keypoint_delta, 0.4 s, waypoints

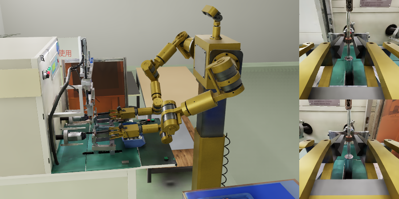R -319 802 1890, -99 5 -13, -13 -1 99, 22. L -285 801 1623, -99 6 -13, -13 0 99, 22. Camera 917, 0 34 94, 100 0 0

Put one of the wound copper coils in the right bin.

R496501499500502497499502506 L497502501499501503500501494
